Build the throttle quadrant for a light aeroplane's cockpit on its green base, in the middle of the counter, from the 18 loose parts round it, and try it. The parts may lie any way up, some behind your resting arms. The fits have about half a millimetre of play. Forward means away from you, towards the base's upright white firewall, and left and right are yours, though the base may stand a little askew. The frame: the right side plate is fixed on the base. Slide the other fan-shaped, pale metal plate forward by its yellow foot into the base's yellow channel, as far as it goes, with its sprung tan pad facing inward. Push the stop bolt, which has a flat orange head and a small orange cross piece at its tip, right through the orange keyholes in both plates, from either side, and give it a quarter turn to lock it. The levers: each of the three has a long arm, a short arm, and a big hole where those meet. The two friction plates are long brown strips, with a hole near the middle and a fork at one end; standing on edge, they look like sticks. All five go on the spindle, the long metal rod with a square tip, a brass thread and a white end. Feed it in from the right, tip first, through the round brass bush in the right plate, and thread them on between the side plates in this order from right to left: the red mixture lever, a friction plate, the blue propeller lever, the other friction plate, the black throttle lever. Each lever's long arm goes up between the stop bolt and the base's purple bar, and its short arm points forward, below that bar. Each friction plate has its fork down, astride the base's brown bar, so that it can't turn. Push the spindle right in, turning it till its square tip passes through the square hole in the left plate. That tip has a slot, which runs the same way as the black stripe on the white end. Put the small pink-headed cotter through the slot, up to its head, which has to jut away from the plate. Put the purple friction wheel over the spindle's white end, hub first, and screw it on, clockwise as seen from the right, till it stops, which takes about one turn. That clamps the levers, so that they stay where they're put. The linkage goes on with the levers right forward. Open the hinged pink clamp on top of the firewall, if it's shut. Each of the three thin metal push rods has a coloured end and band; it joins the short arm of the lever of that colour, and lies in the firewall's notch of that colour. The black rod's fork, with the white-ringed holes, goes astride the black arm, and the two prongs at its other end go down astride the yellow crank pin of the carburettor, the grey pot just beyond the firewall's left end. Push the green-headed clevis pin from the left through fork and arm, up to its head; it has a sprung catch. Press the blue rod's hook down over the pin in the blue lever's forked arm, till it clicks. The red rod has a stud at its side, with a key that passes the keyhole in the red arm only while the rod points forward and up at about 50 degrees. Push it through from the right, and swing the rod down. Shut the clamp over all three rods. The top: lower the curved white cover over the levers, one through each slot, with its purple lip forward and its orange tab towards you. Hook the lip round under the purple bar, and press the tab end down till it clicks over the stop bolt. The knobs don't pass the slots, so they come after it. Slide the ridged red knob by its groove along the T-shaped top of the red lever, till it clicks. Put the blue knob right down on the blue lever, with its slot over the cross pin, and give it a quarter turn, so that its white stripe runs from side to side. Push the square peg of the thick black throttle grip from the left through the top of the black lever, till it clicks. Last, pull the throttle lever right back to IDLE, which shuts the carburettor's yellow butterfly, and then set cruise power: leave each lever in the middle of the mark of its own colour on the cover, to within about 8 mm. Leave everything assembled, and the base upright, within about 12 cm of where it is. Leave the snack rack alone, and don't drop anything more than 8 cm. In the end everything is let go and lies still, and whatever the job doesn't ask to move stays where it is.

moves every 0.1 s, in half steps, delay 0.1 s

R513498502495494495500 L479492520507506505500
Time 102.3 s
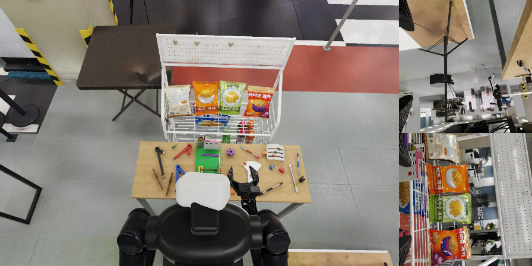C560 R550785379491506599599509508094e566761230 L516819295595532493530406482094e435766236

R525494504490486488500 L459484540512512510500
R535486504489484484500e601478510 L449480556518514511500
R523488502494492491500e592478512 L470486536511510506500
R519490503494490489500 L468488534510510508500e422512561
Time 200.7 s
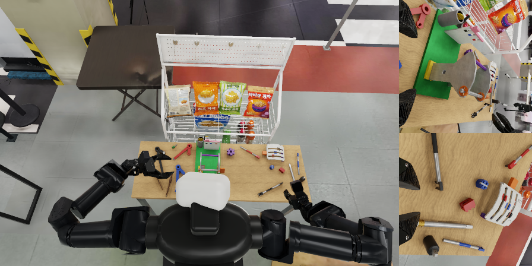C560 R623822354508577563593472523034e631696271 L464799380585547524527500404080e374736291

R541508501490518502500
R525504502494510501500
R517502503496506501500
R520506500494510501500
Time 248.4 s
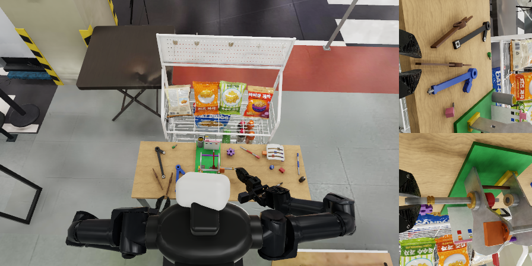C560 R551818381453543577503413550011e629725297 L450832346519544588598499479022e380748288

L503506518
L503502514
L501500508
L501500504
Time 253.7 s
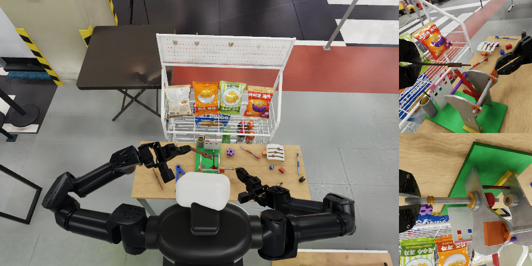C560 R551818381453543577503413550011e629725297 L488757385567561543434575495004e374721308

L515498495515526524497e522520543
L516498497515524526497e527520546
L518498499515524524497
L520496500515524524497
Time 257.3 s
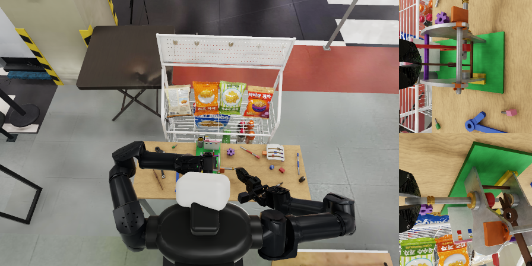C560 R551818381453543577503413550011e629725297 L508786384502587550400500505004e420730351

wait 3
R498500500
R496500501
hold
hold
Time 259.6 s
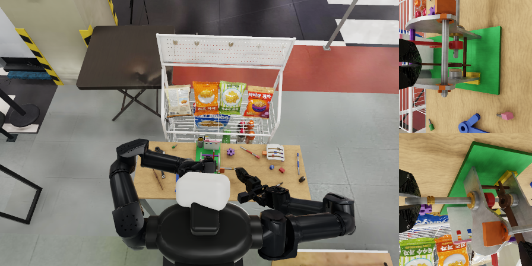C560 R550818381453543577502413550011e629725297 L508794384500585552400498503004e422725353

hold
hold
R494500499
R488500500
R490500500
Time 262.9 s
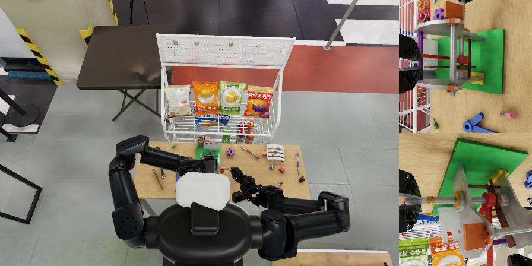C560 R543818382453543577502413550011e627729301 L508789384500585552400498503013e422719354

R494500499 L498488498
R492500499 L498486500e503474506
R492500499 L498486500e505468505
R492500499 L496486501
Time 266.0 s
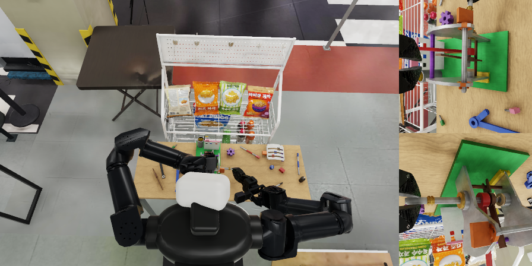C560 R546817381452543577503413550011e628727299 L508783385500585552400498503013e424704356

R519502503
R521502502
R519502503
R515502503
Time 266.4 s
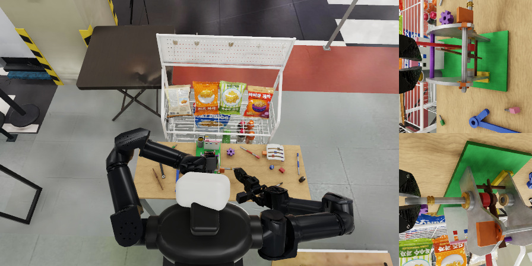C560 R548817381452543577503413550011e629726298 L508783385500585552400498503013e424704356

R511502502
R509502502
R509502502
R509502502
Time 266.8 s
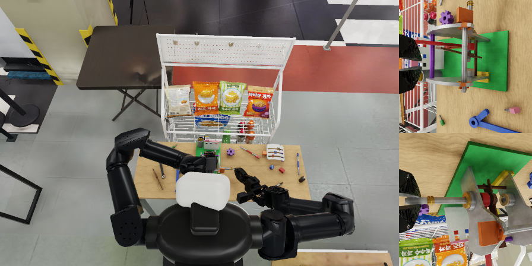C560 R549817381452543577503413550011e629726298 L508783384500585552400498503013e424704356

R509502502
R509502502
R509502502
R507502503
R507502503
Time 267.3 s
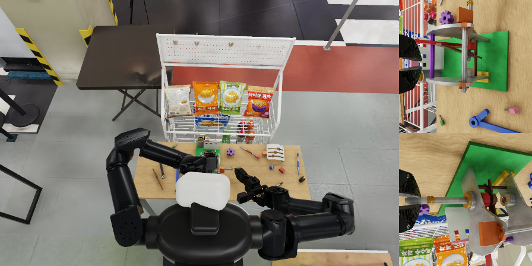C560 R549818381452542577503413550011e629726298 L508783384500585552400498503013e424704356

R505502503
R505502503
R507502503
R507502503
R505502503
R505502503
R505502503
R505502503
R507502503
R505502503
R504502501
R504502501
R504502501
R504502501
hold
hold
R500500500
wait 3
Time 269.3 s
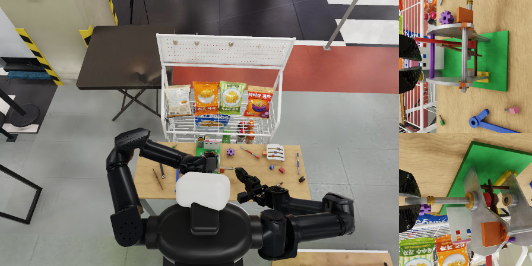C560 R550818381453543577502413549011e629726298 L508783384500585552400498503013e423704355

hold
hold
hold
R500500500
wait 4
L473502485492500499500
L447502469486500499500
L437498467484498499500
L466496480490500500500
L466496482487500498506
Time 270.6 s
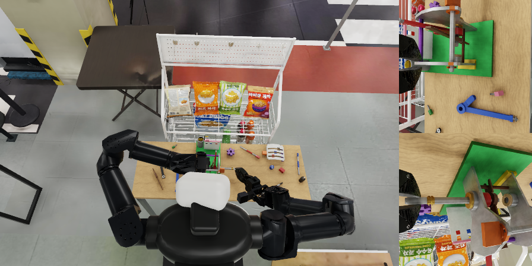C560 R550818381453543577502413550011e629726298 L498783379500590544400498503013e413704352

L449498469479500498506
L440498470479498498505
L444498470477498498512
L441500466476498500510
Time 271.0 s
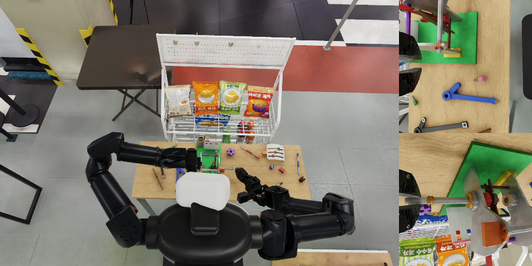C560 R550818381453543577502413550011e629726298 L488784372501595530400500504019e403703346

L447500475480498500508
L458524481486498499505
L465548486488498500500
L468556481488500502500
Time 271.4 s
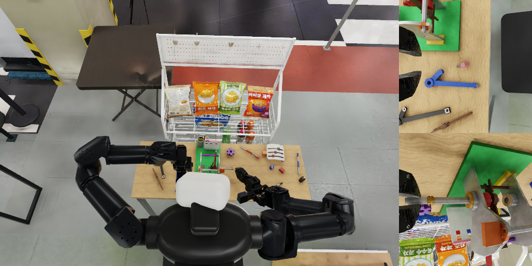C560 R550818381453543577502413550011e629726298 L478787367501599517400501503028e395704340

L473558487492500501500e486538488
L477566488494500501500e488544490
L479570486492500501500
L484544491
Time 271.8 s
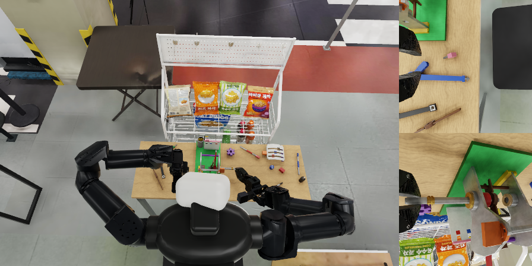C560 R550818381453543577502413550011e629726298 L474799364500599511400500503029e392710338

L482544491496498501500
L480558490496498499500
L475568484492500501500
L484546491
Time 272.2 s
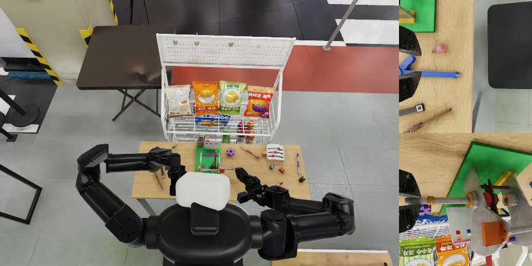C560 R550818381453543577502413550011e629726298 L470810362501600508400500503029e391714337

L488536492
L489534494496500501500
L486534492
L489528496e497520494
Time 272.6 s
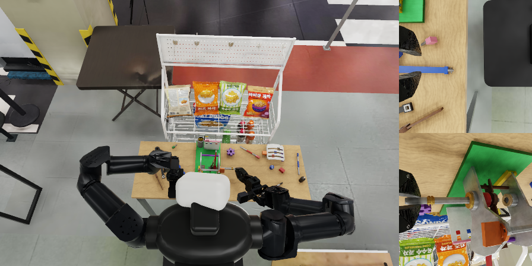C560 R550818381453543577502413550011e629726298 L468817361500600505400500503029e392717337

L491524494e497518494
L493518495498498500500
L493516497
L493516497
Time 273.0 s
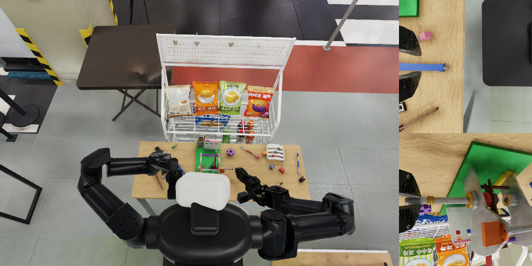C560 R550818381453543577502413550011e629726298 L466822360500600504400500503029e391720336

L493516497498500500500
L493516497
L495512497
L497506496
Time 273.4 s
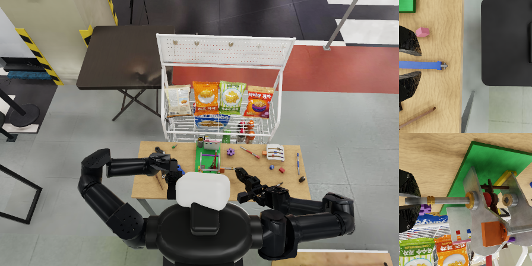C560 R550818381453543577502413550011e629726298 L466824360500600503400500502029e391721336

hold
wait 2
L498516500
L498526502
L496526501
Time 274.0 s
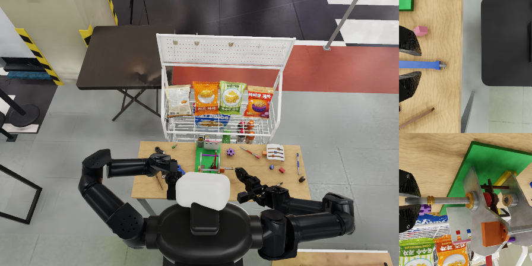C560 R550818381453543577502413550011e629726298 L465826360500600504400500503029e392722336

L498520502
L498518502
L498516500
L498514500
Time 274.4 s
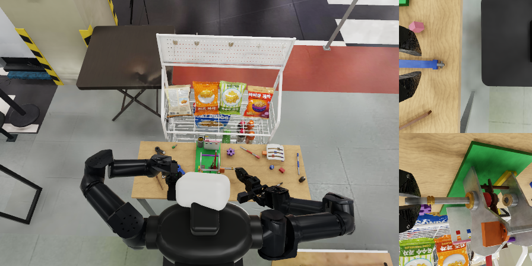C560 R550818381453543577502413550011e629726298 L465830360500600503400500503029e393723337

L500508500
L500510500
L500514500
L498510500
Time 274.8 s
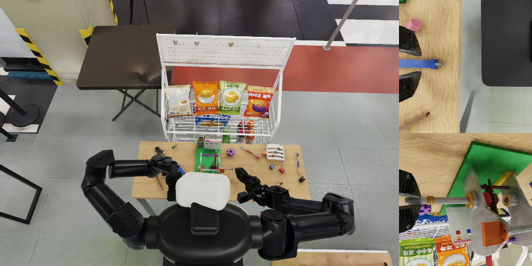C560 R550818381453543577502413550011e629726298 L465833360500600503400500503029e393724337

hold
L500500500500500500471
L500500500500500500471
L500500500500500500479
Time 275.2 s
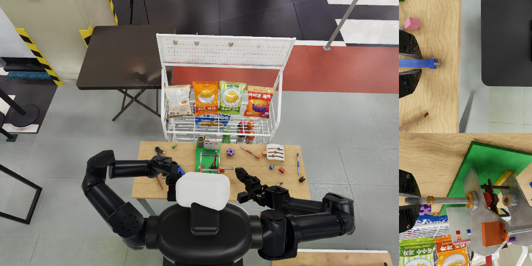C560 R550818381453543577502413550011e629726298 L465833360500600503400500503017e394725337

L500500500500500500488
L500500500500500500488
L500500500500500500488
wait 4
L500468500
L500436500
L505410507499496492490
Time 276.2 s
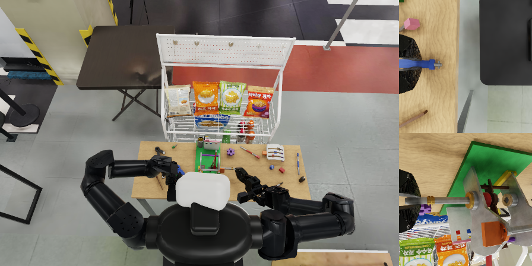C560 R550818381453543577502413550011e629726298 L465830359499600502400499503013e392723336

L507404507494490487490
L506396511490482479490
L510390508489480474490
L510392512489478472490e460480450
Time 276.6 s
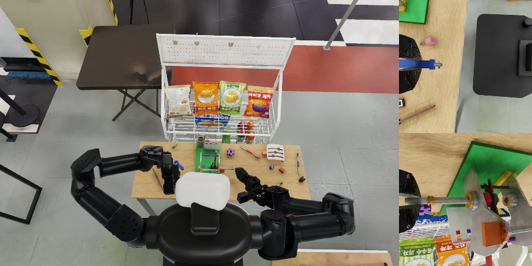C560 R550818381453543577502413550011e629726298 L466810359511599496401511493013e386716330

L512396510487478472490e467488455
L510410512485478474490
L513420514485478474490
L517430517483480473490
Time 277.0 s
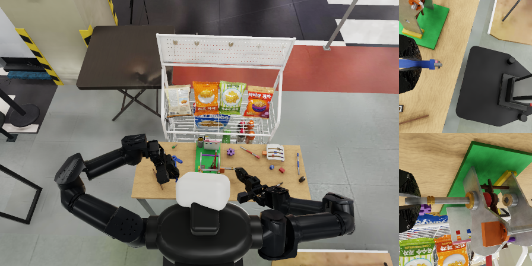C560 R550818381453543577502413550011e629726298 L468790361532594488407528475013e379712322

L519440517481480473490
L520450519481480475490
L522454518481480475490
L522456518479480475490
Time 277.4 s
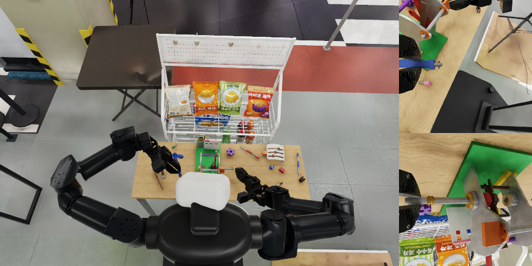C560 R550818381453543577502413550011e629726298 L473777364554582481421542455013e378712320

L522458518479482473490
L522458518479480475490
L522458518478480478490
L522456518478480478490e499518496
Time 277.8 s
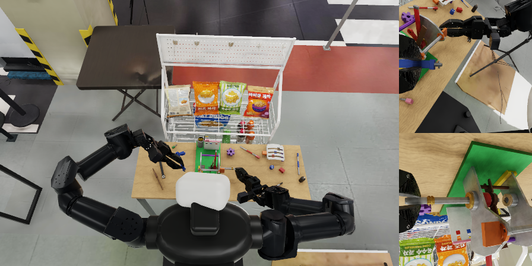C560 R550818381453543577502413550011e629726298 L478769367569569477434546440013e378713319

L524458520476480478490e499518496
L524458518474480478490
L524458520476480478490
L524458518476482480490
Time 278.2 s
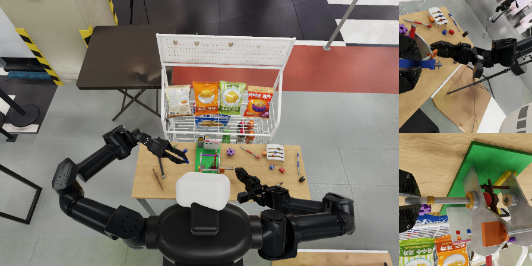C560 R550818381453543577502413550011e629726298 L483760371582552477452543423013e378715319

L524460518474482480490
L528466519474482478490
L532474517474482478490
L537486515472482481490
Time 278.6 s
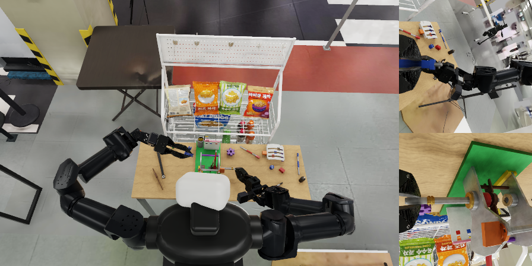C560 R550818381453543577502413550011e629726298 L489752376593533482472531409013e378718320

L543494512472484479490
L550504509472486479490
L551512511472486479490
L551518511472488479490
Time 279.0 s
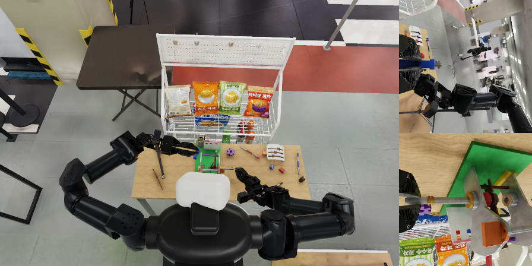C560 R550818381453543577502413550011e629726298 L498752378598517488485517403013e380722322

L549522511474488478490e525550514
L537530512477490484490e524550510
L525536514482492489490
L513546516487496494490
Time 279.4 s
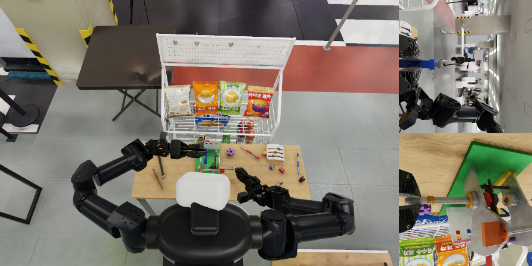C560 R550818381453543577502413550011e629726298 L506757381600502494494501400013e385730325

L506556511489500498490
L500556510492500499490
L499546508494498499490
L499538506494498501490
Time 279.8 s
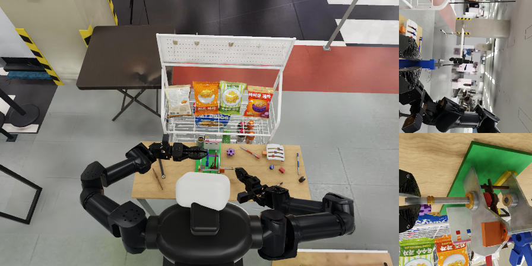C560 R550818381453543577502413550011e629726298 L508768383600500495495495400013e389736327

L500522502
L500516502
L501518504498502498490
L500520502
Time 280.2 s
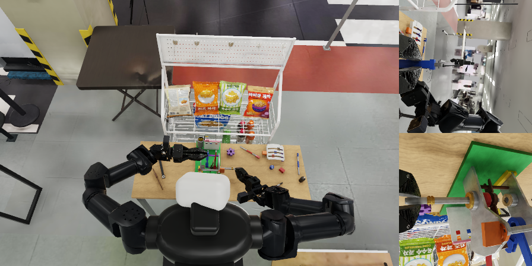C560 R550818381453543577502413550011e629726298 L508773384600500495495492400013e391738328

L501516504496500501490
L500514502
L500512502e505516495
L500514502498500498490e505516495
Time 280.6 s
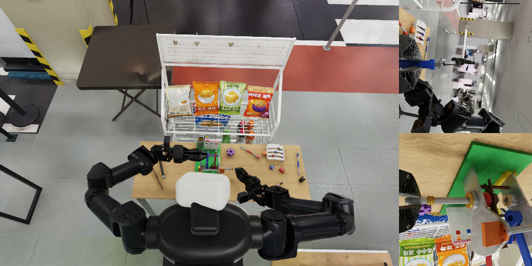C560 R550818381453543577502413550011e629726298 L508776384600501495495491401013e393740328

L501508504
hold
hold
hold
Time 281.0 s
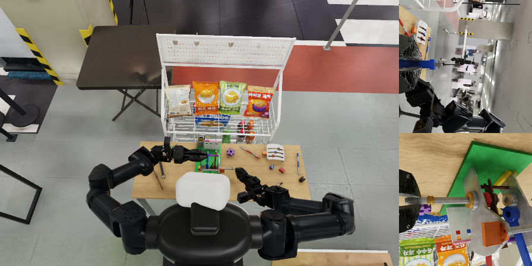C560 R550818381453543577502413550011e629726298 L508778385600500495495490401013e394742328

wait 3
R502500500
R504500499
R504500499
hold
hold
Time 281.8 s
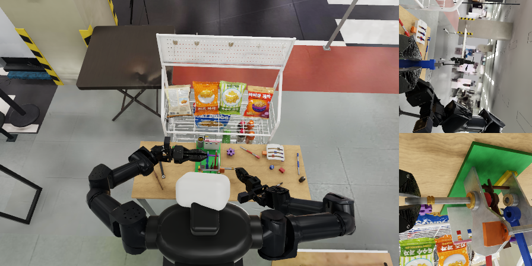C560 R550818381453543577502413550011e629725297 L508778385600500495495490401013e394742328

hold
hold
hold
L499508506494500501490
L501516514488500500490
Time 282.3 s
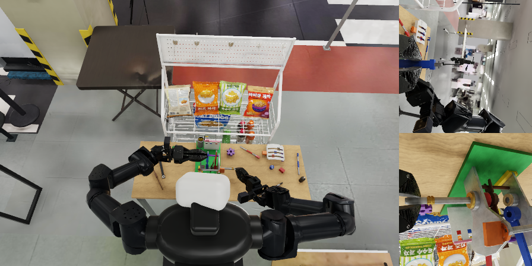C560 R550818381453543577503413550011e629725297 L508778385600500495495489401013e394742328

L502520520488500500490
L500522520488500502490
L500522520488500502490
L500518520488500500490
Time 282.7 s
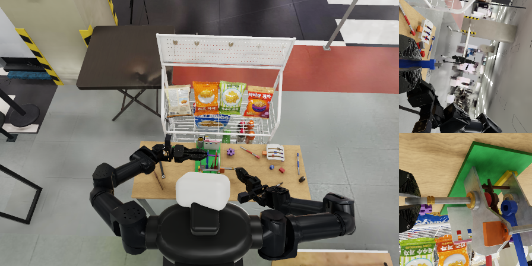C560 R550818381453543577503413550011e629725297 L508782388600500495495480402013e397744330

L501510514494500501490
L500510512494500501490
L501510514492500501490
L501508514492500501490
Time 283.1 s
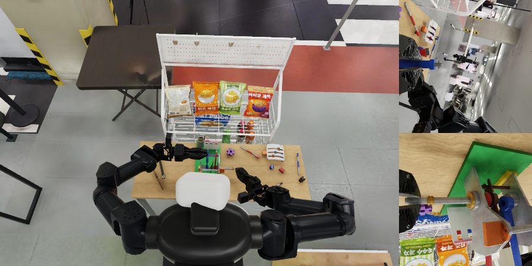C560 R550818381453543577503413550011e629725297 L508786391600500494494473404013e400745332

L500502510
L500504510498500498490
L500506510496500499490
L500508512494500501490
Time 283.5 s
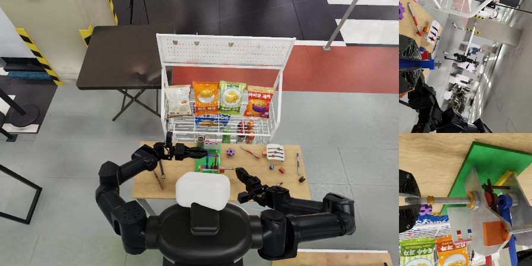C560 R550818381453543577503413550011e629725297 L508787392600500494494470405013e402746333

L500508510494500501490
L499502508
L499498504
L501498504
